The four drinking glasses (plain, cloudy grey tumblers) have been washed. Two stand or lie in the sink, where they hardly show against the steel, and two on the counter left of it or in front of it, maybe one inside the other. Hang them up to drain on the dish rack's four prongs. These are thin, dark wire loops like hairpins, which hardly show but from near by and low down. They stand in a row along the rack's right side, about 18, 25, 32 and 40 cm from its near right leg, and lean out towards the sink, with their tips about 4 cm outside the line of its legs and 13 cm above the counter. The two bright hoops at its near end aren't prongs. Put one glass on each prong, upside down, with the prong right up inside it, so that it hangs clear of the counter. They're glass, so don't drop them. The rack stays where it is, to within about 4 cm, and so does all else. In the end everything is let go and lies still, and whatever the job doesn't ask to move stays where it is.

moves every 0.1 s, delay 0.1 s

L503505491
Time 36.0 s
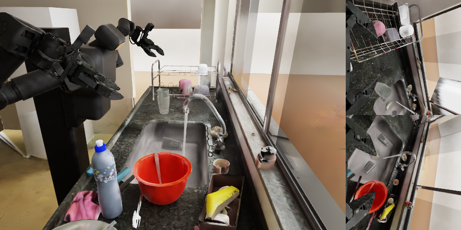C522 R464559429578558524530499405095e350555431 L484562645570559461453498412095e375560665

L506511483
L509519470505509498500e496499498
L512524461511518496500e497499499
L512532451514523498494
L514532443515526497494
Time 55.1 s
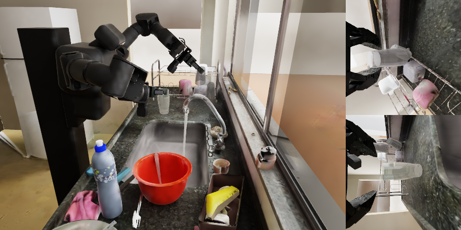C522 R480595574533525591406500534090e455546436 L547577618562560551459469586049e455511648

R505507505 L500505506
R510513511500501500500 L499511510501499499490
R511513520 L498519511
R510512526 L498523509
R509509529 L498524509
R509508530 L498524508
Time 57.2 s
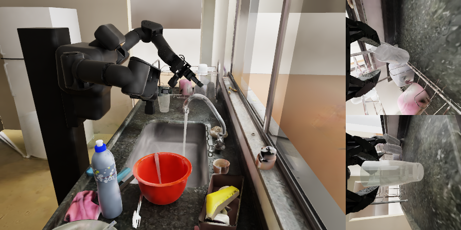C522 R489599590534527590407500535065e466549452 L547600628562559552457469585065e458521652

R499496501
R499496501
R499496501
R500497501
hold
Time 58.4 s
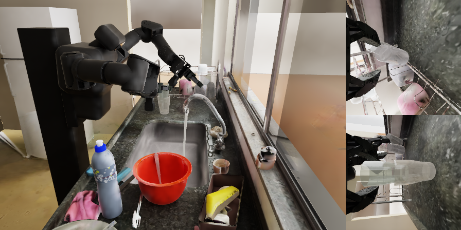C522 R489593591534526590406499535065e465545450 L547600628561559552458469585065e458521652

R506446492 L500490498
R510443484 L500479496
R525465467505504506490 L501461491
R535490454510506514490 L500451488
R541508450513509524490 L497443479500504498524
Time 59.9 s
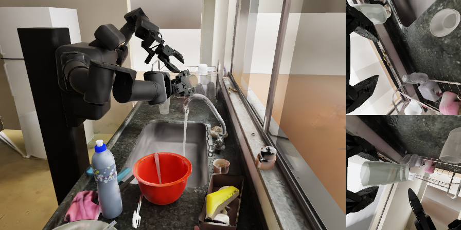C522 R527574546549504587478404517065e442547425 L516567580578563501532459585089e440506656

R511503497515505519490 L462481452503526497500
R506502504511503514490 L474491456504525496500
R504501507508502509490 L487497462505524495500
R502501506504501504490 L499509476504516498500
R499501503 L510512487502509499500e517509498
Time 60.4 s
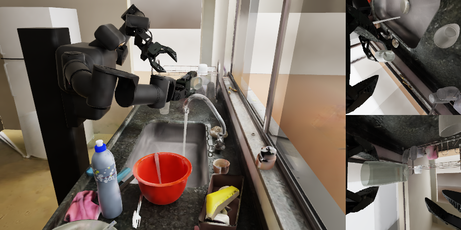C522 R532574545555500584504400498065e444551426 L504562559574560470563452560089e438503654

L507510495501504501500e513509500
L502504498
hold
hold
hold
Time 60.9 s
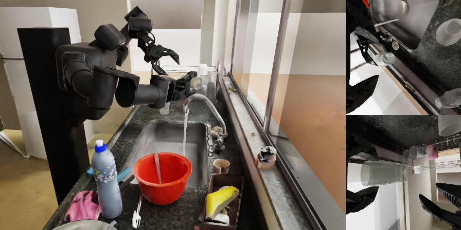C522 R532574546555500584504400497065e444551426 L506565556572561467567451556089e442505654

L508504497499501499500
L516510496
L520518494499500500500
L522521491
L521523491
L521522491
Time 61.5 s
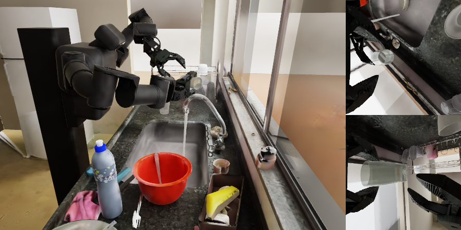C522 R532574546555500584505400497065e444551426 L515571553573558465566450556089e448507651

L517518493
L512515495
L506508497500500500460
L502504499500500500460
L501501500500500500460
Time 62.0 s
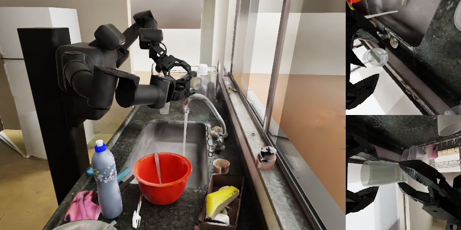C522 R532574546555500584505400497065e444551426 L522577550573559466566450556075e455508647

L500500500500500500466
L501499501500500500480
L501499501500500500480
L501499501500500500480
R500500500500500500520
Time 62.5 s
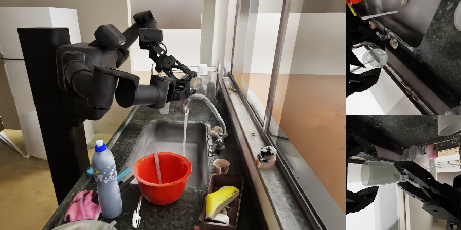C522 R532574546555500584505400497065e444551426 L522578550573559465567451556053e455508647

R500500500500500500520
R500501500500500500518
R500502499500500501509 L500499499
R495502491 L505499507
R490502483 L511499515
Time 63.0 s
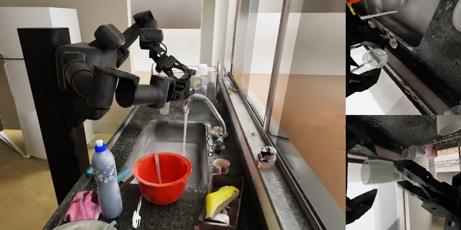C522 R531574546554499584505400496084e443551426 L522578551573559465567451555053e454508647

R476504480498499498500 L515499524508503498490
R465506481496498495500 L515499527517508496490
R458511503491496488506 L513498527524511494490
R455515525486493482506 L511498526529512493490
R454518537483490480505 L507498525531512494490
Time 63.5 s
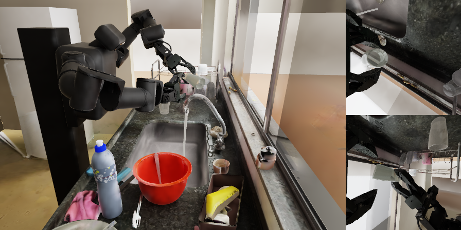C522 R516577542550501586490401507086e434551420 L529578563572564473569434530053e451506648

R458519537482489478500 L504498525531512494490
R465519527481489477500 L503500527532511495490
R471518517480490477500 L502502530532510496490
R476517509480490477500 L503502535533510498490
R476516508480489477500 L503504541534510500490
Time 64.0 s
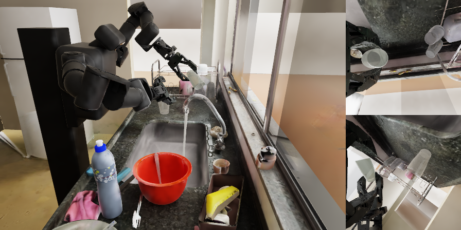C522 R497587556537515592447422534090e437551422 L532578577574567496563427473053e449495638

R476517511480490477500 L503502548533509501490
R472517516479490477500 L502501553533508503490
R470517522479489478500 L499496555533507506490
R472515527479489478500 L496491555533507508490
R482514527481490481500 L495486553530508510490
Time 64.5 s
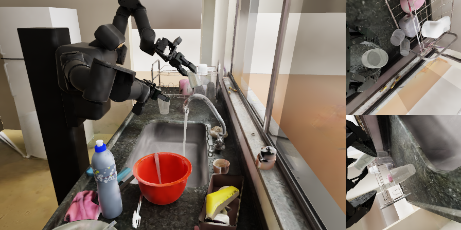C522 R485597563531537587416468544090e444545427 L533579600571567522556463426053e437482625

R489512526483490483500 L493485551528508513490
R499509521488492487500 L496490543524508512490
R503507519491494491500 L499495535519508511490e494497490
R505505510495498495500 L500502526513506509490e502500497
R501500505 L502504521508504506490
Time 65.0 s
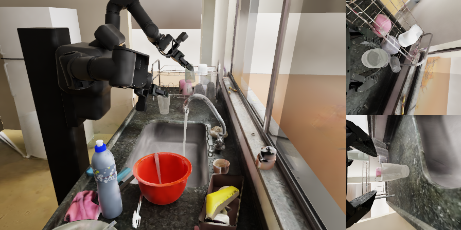C522 R481603573531550581407499536090e458538440 L530576619562568539544511411053e427475614

L501504511504502503490
R502500500 L500502505
R502500499
R502500499
hold
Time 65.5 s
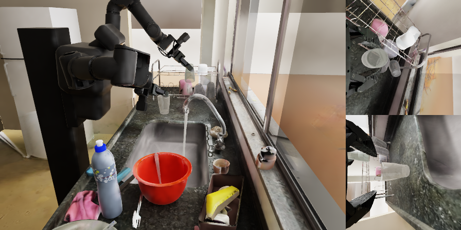C522 R481603574531551581407500536090e459538442 L530577623561568540541517410053e428476614

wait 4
R505507506 L500508502
R511514511 L499516503501499501490
R510519518500499500500 L498523505
R508520524 L499524505
R506520526 L498524505
R506519527 L498525504e519505490
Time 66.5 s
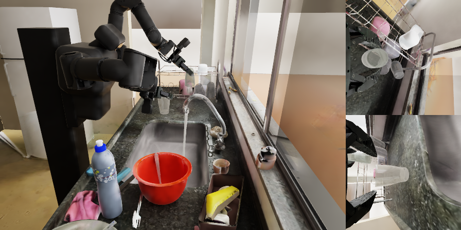C522 R488609581532550581407501536090e465542449 L531585625560568542541518411053e435477612

R504514522 L499525505e520506487
R502510517 L498524506
R500505510500500500460 L498524506
R499502504500500500460 L498525505
R498500502501499501460 L498522504e519509490
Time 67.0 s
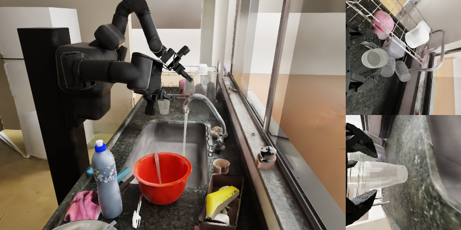C522 R490615589532550580407501536078e469546458 L531596627560568542541518411053e444481609

R498501501501500501464 L497519504e516507488
R499501501500500500465 L499509503501500500517
R498501501500500500464 L499504502500500500517
R498501500 L499502501500500500514
R498500500 L498502501500500501506
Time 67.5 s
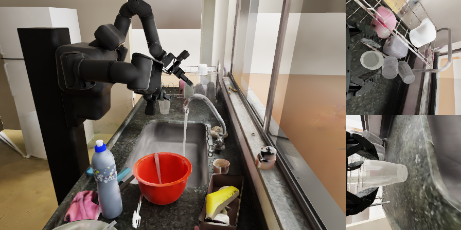C522 R490615590532550581407501536069e469547458 L531602628561568542541518411065e450483606

L498502500
hold
hold
hold
hold
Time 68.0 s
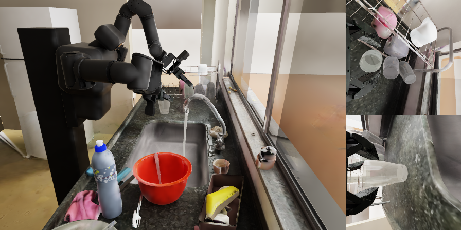C522 R490615590531550581407501536069e469547457 L531602628560568541541518411068e449483606

R499490498 L496492496
R499480495 L493483492
R504467491508503506490 L489472484
R507460488516507513490 L487465478
R515469479520511520490 L484464465490502500521
R519477474523512523490 L482465454480503500521
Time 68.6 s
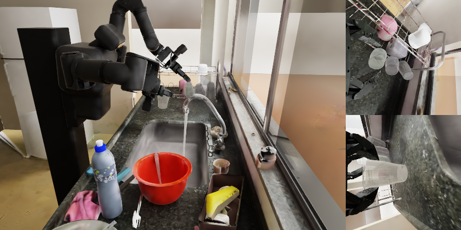C522 R490603585529543586410480540069e464546449 L524592622559570540541517411070e436478608

R525484468524513524490 L482467449472503500516e442499554
R524487467524513524490 L481471446469504500507e451509557
R525488465524513524490 L481469447469503500500
R523487464524513524490 L479468449470503500500
R522485463524513523490 L480466451471504499500
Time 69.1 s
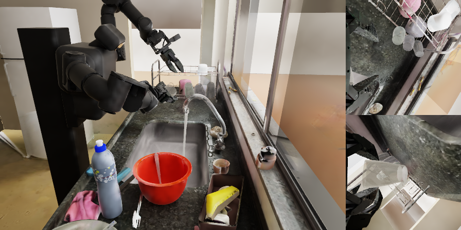C522 R500594570534517592441428535069e450558432 L513578595556582498538472412089e411479631

R519483464524512523490 L478467452472504500500
R518483465524512524490 L478469451471505500500
R518482465524512523490 L479471450471505499500
R517484466524512522490 L488485457474505500500e502517522
R518485466524512523490 L496497464477506501500e517514519
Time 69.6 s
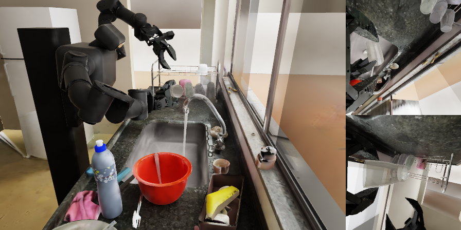C522 R509587552552495585486401503069e437563424 L503562570555569452531430435089e401490648

R517488472524511523490 L503509476483504502500
R516487477524511522490 L506514482489502502500
R513491488521510520490 L503511490495501502500
R511492496518508516490 L499506496
R507493504514505511490 L499501499
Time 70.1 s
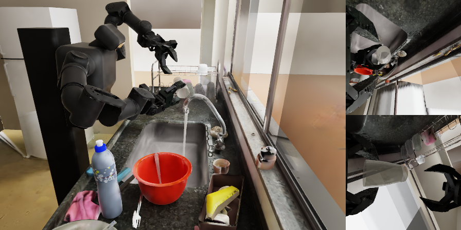C522 R518583540572489568523411462069e432566422 L504565560551557436530418451089e410495654

R506493507509503507490
R503494506505501503490
R501494503
R500496500
R501496500
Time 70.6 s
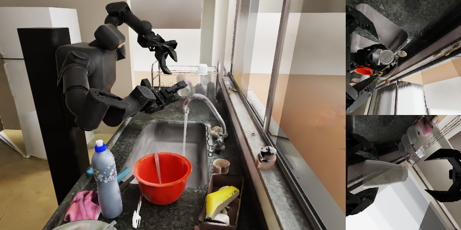C522 R520582542576489564530418451069e434569424 L504565560551557436530418451089e411495654

R501496500
R501496500
R501498500
R500498500
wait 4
L505507493
L509513487501500499500
